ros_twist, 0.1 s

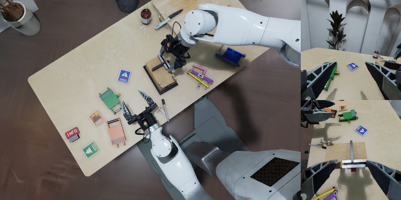R 531 -19 118, 3 47 -88, 100 -9 -1, 75. L 471 204 110, 100 2 -8, 3 -99 16, 79. Camera 304 207 903, 14 -9 -99, -52 -85 0

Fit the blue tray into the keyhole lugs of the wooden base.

right_twist: {linear: {x: -0.019, y: -0.142, z: 0.030}, angular: {x: -0.18, y: 0.04, z: -0.39}}
right_gripper: {position: 0.079}
left_twist: {linear: {x: 0.000, y: 0.000, z: 0.000}, angular: {x: 0.00, y: 0.00, z: 0.00}}
left_gripper: {position: 0.079}
